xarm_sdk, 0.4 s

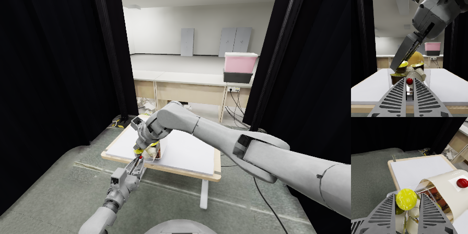R 478 218 177, 55 41 -73, 76 -61 23, 64. L 408 207 135, 97 -22 -4, -23 -97 0, 16. Base. Camera -119 27 684, 87 0 -50, 0 -100 0
right.set_servo_cartesian([478.2, 218.0, 176.8, 162.5, -40.3, 62.5])
right.set_gripper_position(452)
left.set_servo_cartesian([407.5, 206.9, 134.8, -177.6, -87.8, -15.5])
left.set_gripper_position(115)
base.move(0.0, 0.0, 0.0)

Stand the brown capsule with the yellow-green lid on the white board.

right.set_servo_cartesian([478.1, 220.0, 175.9, 162.5, -40.3, 62.5])
right.set_gripper_position(426)
left.set_gripper_position(91)
base.move(0.0, 0.1, 0.0)
